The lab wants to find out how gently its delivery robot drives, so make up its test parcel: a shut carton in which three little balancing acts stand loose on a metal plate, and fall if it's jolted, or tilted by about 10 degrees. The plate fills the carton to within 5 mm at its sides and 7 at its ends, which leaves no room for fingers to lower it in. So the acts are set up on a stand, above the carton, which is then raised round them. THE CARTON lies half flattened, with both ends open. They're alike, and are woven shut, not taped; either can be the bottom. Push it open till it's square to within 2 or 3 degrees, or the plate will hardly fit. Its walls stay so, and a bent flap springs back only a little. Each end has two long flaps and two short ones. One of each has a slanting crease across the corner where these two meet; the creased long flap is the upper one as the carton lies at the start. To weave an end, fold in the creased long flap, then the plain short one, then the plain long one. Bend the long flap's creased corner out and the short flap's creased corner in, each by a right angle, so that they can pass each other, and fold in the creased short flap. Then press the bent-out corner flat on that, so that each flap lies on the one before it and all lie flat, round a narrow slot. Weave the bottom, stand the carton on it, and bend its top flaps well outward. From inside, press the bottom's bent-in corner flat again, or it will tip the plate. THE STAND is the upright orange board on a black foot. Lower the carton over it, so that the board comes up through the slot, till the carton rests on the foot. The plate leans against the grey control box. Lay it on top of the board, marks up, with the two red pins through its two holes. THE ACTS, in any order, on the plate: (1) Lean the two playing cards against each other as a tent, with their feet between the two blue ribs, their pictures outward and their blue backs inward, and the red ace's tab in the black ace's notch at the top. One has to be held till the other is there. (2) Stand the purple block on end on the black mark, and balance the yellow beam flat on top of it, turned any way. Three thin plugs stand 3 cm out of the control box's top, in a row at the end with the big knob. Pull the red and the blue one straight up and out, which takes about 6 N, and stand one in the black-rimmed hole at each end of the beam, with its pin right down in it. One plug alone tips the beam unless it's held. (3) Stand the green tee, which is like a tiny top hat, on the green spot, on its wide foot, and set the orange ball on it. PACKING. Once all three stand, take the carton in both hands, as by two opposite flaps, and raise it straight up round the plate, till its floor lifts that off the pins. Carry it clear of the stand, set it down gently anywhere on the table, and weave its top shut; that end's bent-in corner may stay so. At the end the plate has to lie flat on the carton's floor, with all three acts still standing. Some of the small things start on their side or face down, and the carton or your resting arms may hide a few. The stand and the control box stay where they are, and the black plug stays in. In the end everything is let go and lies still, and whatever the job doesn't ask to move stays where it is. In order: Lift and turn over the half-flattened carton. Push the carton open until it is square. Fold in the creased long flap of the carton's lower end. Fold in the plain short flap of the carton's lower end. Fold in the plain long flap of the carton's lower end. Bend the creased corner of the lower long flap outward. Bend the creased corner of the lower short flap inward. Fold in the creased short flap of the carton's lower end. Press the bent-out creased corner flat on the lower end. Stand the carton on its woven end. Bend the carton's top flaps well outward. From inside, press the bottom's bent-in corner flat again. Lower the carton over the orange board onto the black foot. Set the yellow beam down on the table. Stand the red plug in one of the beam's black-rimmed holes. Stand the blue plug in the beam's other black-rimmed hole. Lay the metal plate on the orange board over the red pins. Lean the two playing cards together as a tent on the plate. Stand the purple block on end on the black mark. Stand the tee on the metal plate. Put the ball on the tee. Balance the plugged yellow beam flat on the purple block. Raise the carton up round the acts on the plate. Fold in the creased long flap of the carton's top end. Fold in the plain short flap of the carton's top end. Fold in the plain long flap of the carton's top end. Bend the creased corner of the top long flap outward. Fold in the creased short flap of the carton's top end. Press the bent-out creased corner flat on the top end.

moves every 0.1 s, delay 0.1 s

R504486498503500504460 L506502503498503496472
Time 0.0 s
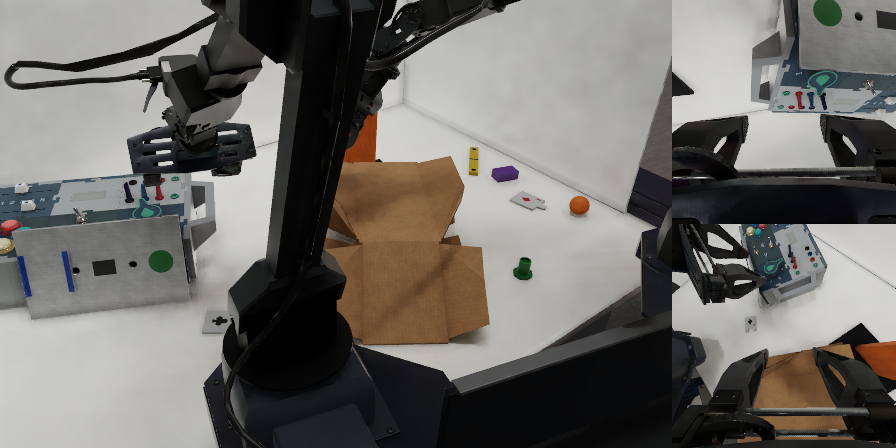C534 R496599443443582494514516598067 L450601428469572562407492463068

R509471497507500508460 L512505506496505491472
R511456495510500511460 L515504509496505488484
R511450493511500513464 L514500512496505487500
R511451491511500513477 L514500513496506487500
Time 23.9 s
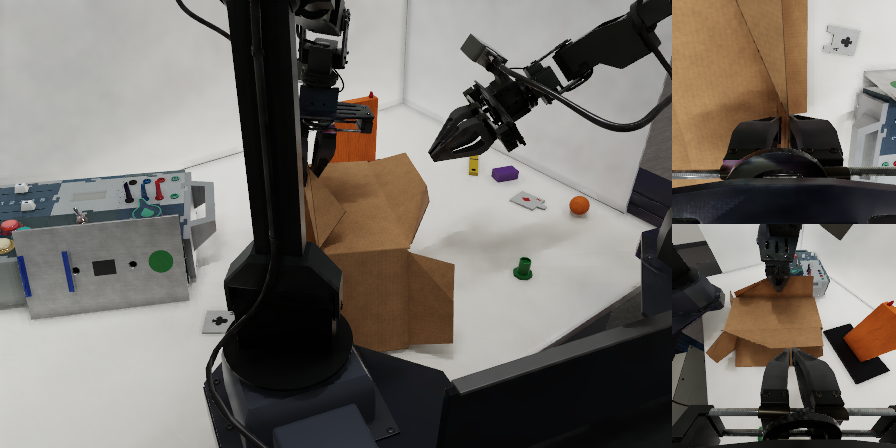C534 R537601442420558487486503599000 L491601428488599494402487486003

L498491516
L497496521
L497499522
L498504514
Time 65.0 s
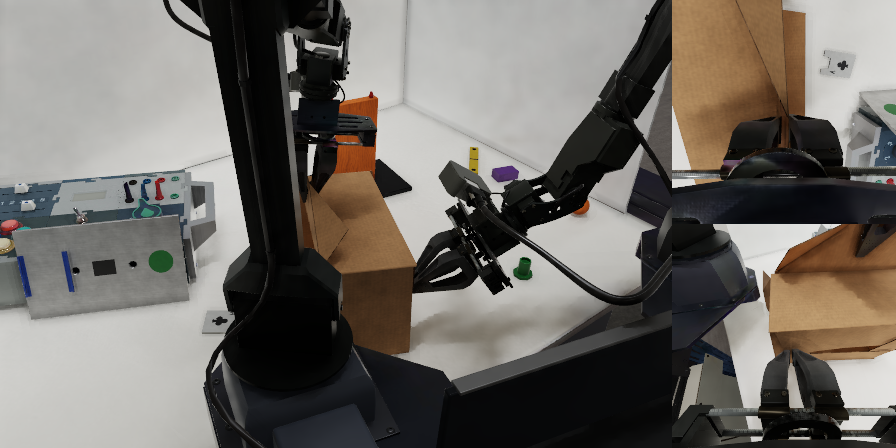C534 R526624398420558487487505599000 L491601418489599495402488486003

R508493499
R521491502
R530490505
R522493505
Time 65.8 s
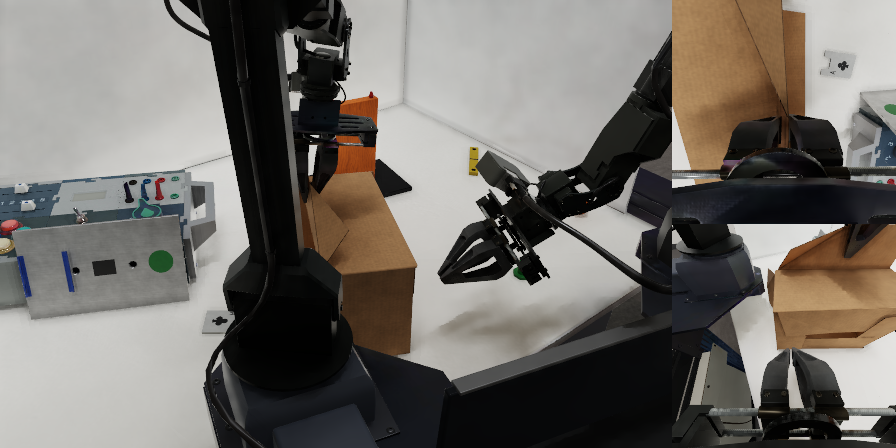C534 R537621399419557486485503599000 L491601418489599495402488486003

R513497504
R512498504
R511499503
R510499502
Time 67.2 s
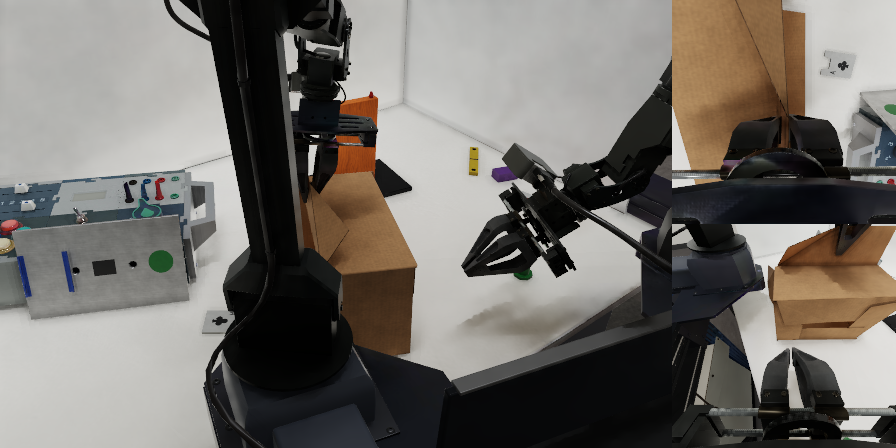C534 R544620401419557486485503599000 L491601417489599495402488486003

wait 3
R507492510500501499500
R514483520
R518479529501502499500
R514486521
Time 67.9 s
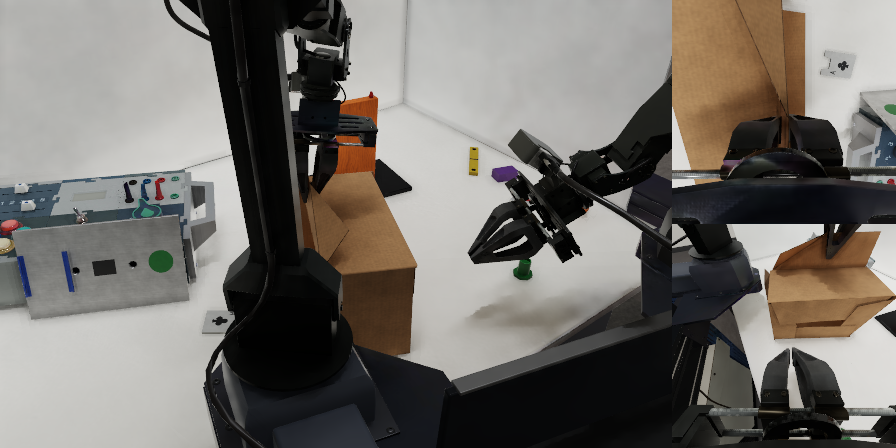C534 R547616406419557487487505599000 L491601417489599495402488486003

R511489523504505497500
R511489527505510495500
R509491528504511495500
R507491530503514494500
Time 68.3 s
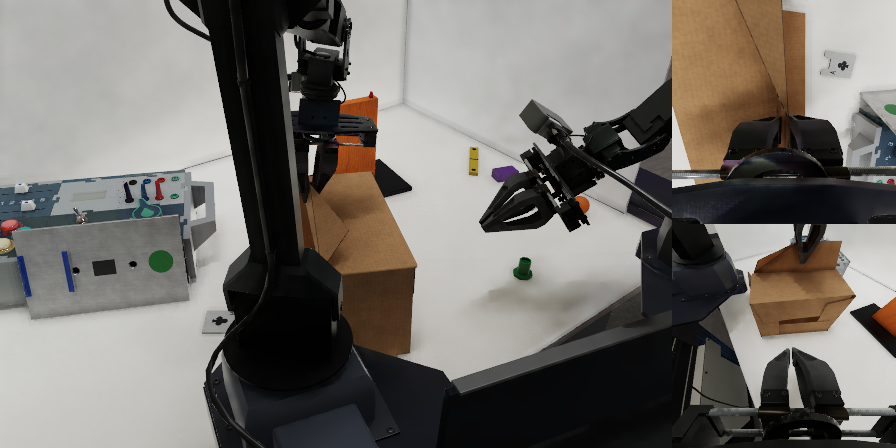C534 R551611415420560496496502600000 L491601417489599495402488486003

R505489534502517493500
R503487538500520492500
R503486539499521492500
R503486537497520491500
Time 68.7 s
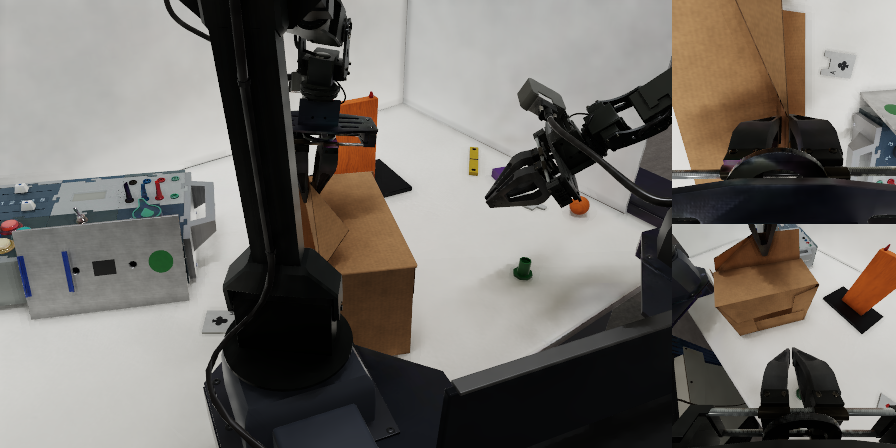C534 R555608426427567513518500598000 L491601417489599495402488486003

R503486535494519491500
R502486532490519491500
R502486531488520492500
R501487528488518492500 L507493512500505505498
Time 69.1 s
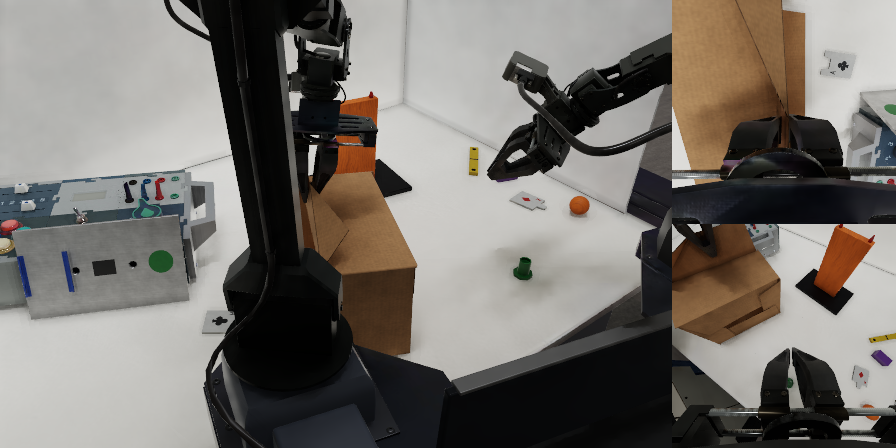C534 R558604439442577525544504590000 L491601417489599495402488486003

R501488527489516493500 L513487523500510510498
R499490520492511495500 L513487525501511510498
R499490520491510495500 L513484529502512511498
R500489523489511495500 L513481533502512513498
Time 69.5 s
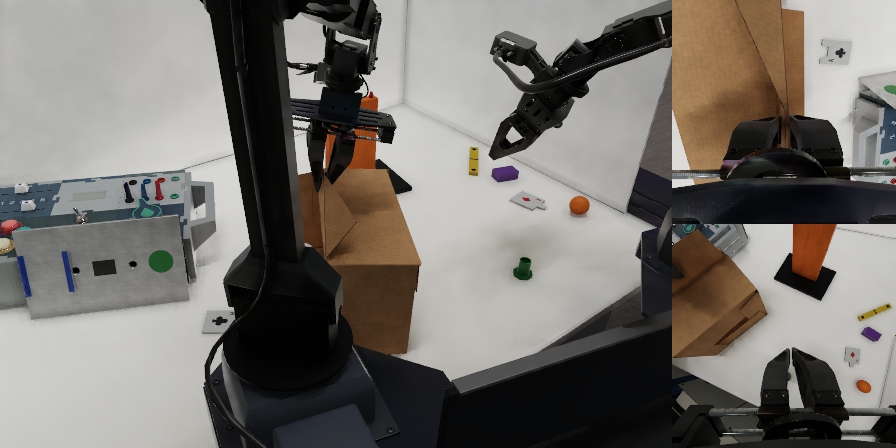C534 R559601446451584524558510581000 L496599422479598495402479497003

R499490520491509496500 L510483528503510511498
R499490521490509497500 L514483526504510511498
R499488523487510496500 L518482526505511512498
R500486529484513497500 L523480528506513514498
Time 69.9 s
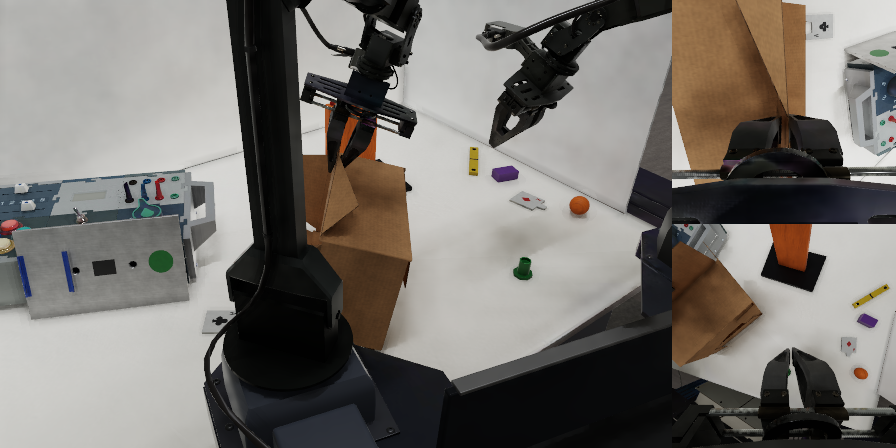C534 R561599453460590518569517571000 L501596429465594498407465512003

R501486530483513497500 L525480528506514515498
R501486529482511499500 L525482525508514515498
R500485530481510500500 L524485522509514514498
R501484530480510501500 L524486519510514514498
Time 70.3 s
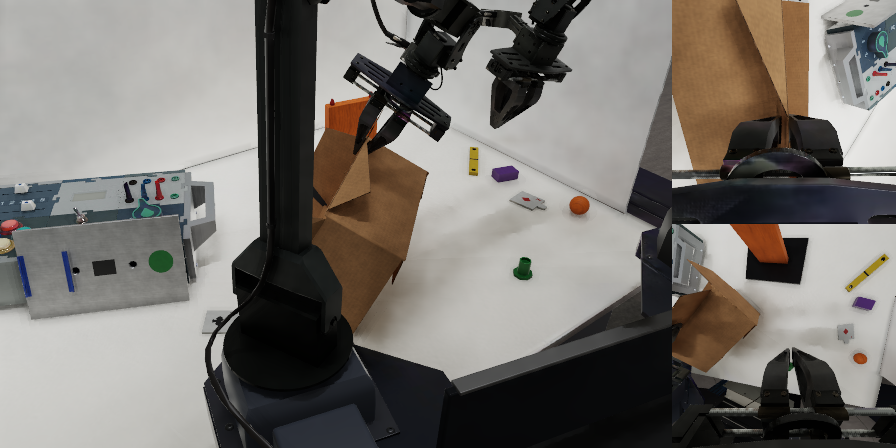C534 R563596462466594504580527553000 L511594435448585510419448527003

R501484530480509502500 L524487518510514513498
R498487520488505503500 L524488516511515513498
R497491510496501502500 L522490515512514513498
R494493503 L520492512512514512498
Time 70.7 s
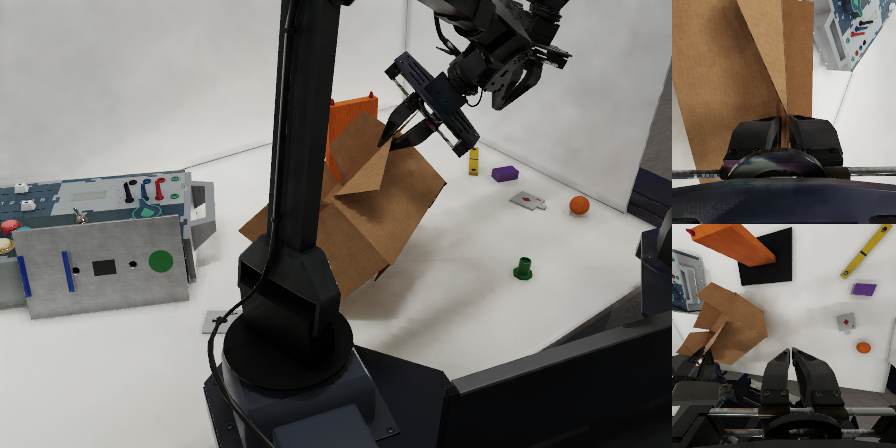C534 R565593471465593489586537537000 L520594438437573527437432537003

R494494502 L518494509512515512498
R494494501 L515497508513515512498
R494494501 L513499507513515512498
R495496500 L510500506514515511498
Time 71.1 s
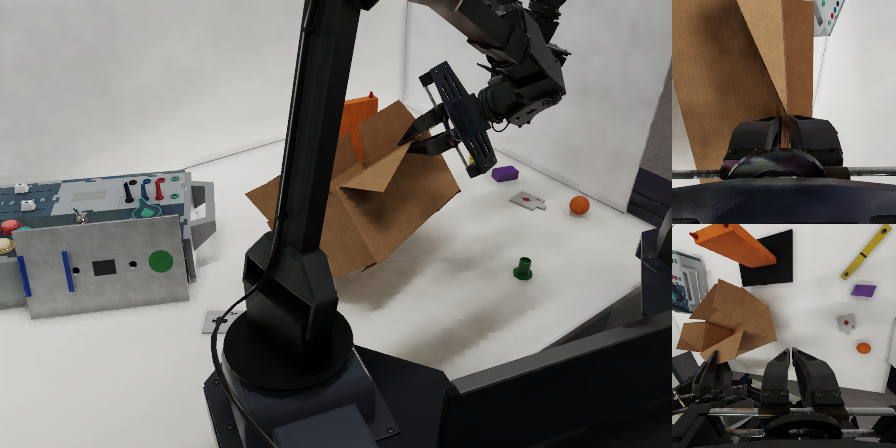C534 R564592472464593489585537537000 L526596438434558547456419539003

R497497500 L508502506514515510498
L506503505515515510498
L503504505515515510498
L500505505515516509498
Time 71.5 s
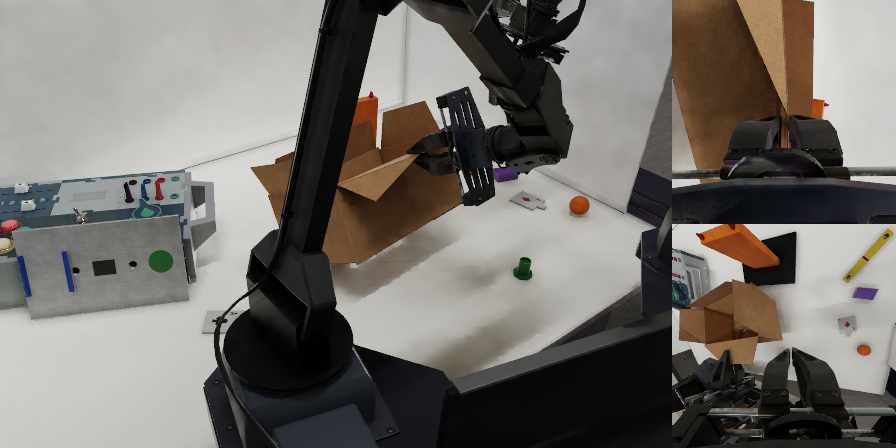C534 R563592472464593489584537538000 L529600438438541567475409533003

L498507505515516508498
L497510504515515507498
L498512503514514507498
L500511501510509504498
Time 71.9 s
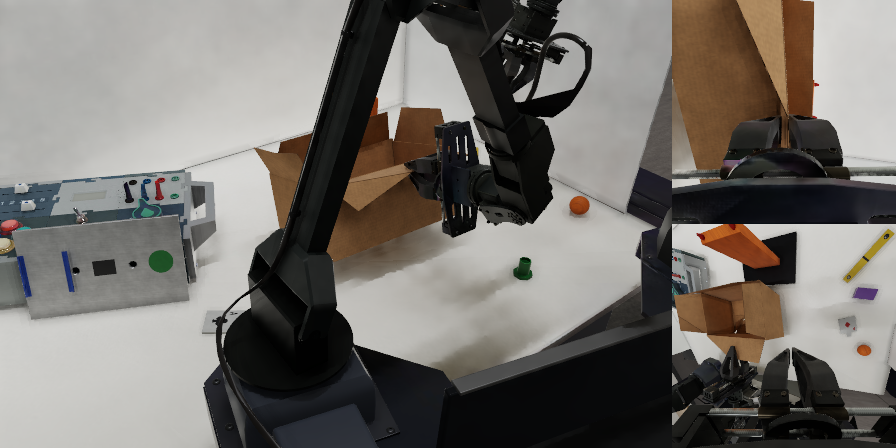C534 R563592472464593489584537538000 L527606438449523583491403521003

L502510499506505501498
R486502495 L503508498504501499498
R472503490 L503507497
R465505486 L502505497
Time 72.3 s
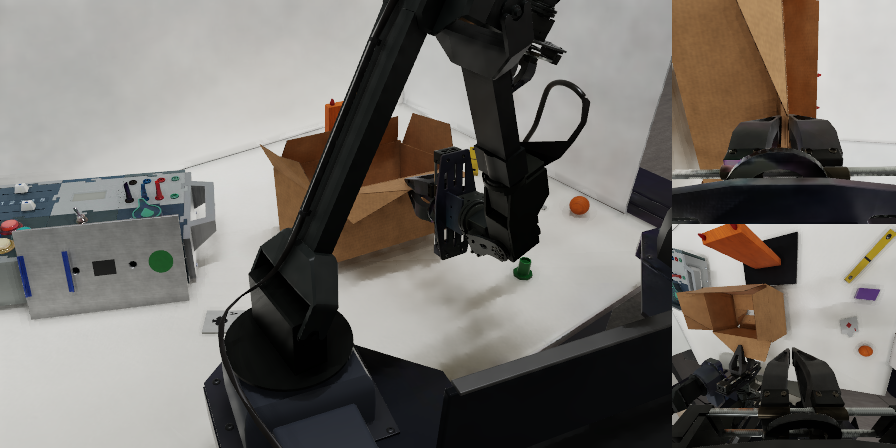C534 R561592471464593489584538538000 L528612436454517587496402517003

R463505486 L503504497502499498498
R463505488 L504503496502499497498
R465505489 L504503496502499497498
R464504489 L504503497503499497498
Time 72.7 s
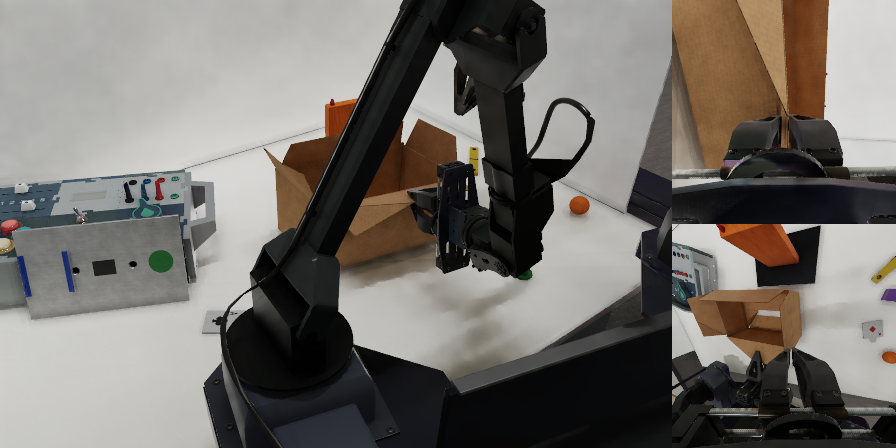C534 R547594466464593489584538539000 L529615434454517587497402517003

R463504488 L504503496503499497498
R465504488 L504504497503499497498
R464504487 L503501499502498497498
R463504488 L503499502501499497498
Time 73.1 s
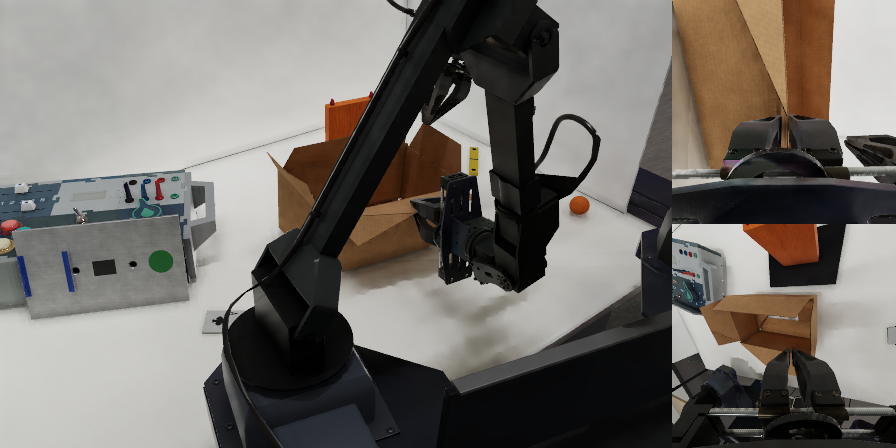C534 R534595461464593488584538539000 L530618431454515588498401516003

R465503489 L502498504501499497498
R464503488 L502498504501499497499
R465503489 L502498504501499497499
R467502490 L502498504501499497499
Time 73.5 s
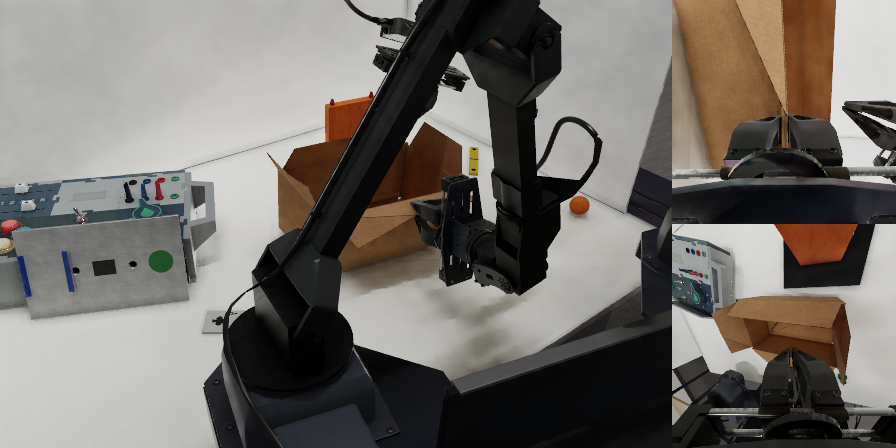C534 R522597456464593488584537539000 L530618431454515587498401515003

R477500494 L502498504501499497499
R481500496 L501498503
R483500496 L500498502
R483499495 L499498502
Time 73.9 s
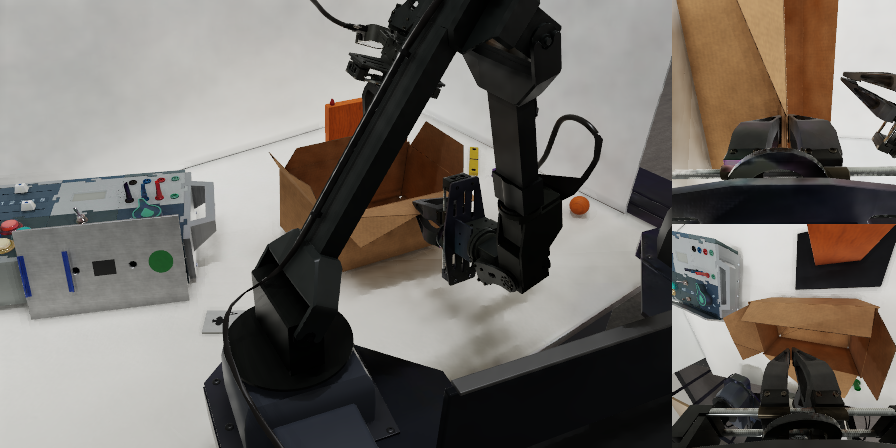C534 R513599454464593488584537539000 L531618431454515587496401515003

R486499495 L499498501
R489498497 L500498501
R491497498
R492497499 L500498501
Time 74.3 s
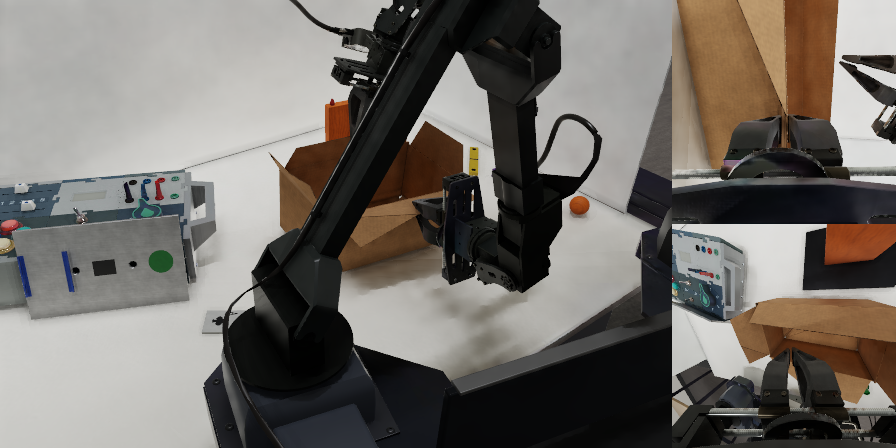C534 R508599452464593489584537539000 L530618432454515587496401515002

R492498498
R492498498
R493497498
R496497499
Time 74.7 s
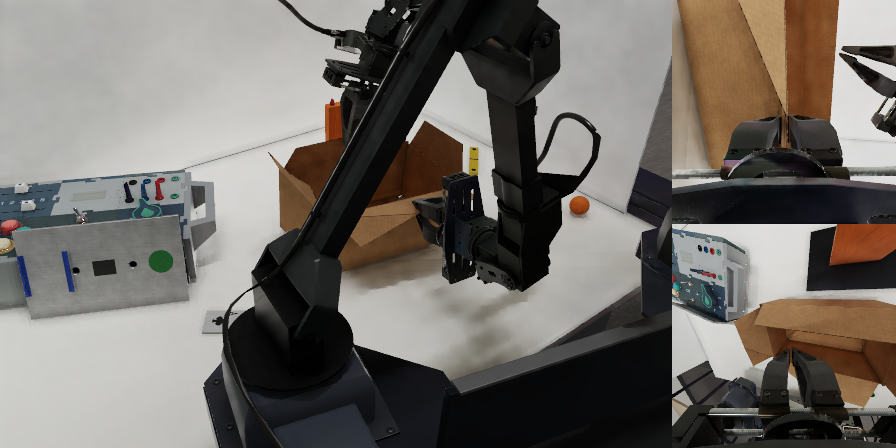C534 R505600451464593489584537539000 L530618432453516587495401515002

R498496500
R500496501
R500496500
R500496501
R500497501
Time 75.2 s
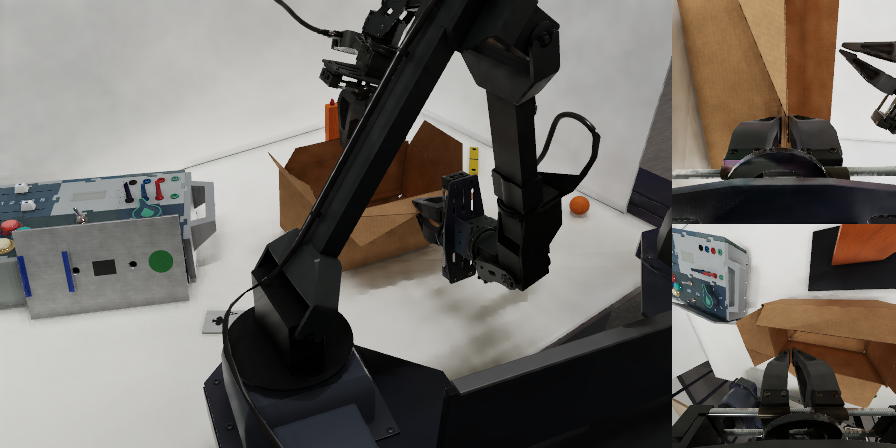C534 R505600451464593489584537539000 L530618432453516587495401515002

R500497500
R500497500
R500497500
R500497500
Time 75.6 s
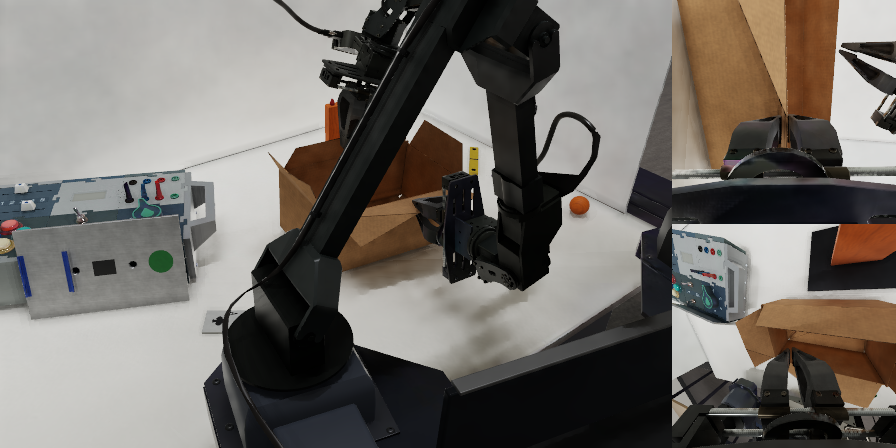C534 R505600451464593489585537538000 L530617432453516587495401515002

R500497500
R500497500
R500497500
hold
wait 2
